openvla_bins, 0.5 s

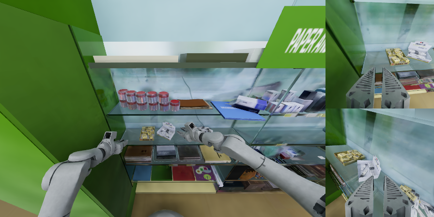R 144 183 759, -38 6 92, 77 -53 35, 38. L -279 239 669, 8 11 99, 100 5 -8, 25. Base. Camera 638, 0 -87 -50

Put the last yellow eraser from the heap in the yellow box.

234 128 142 147 97 86 78 128 128 128 128 128 128 53 128 128 128
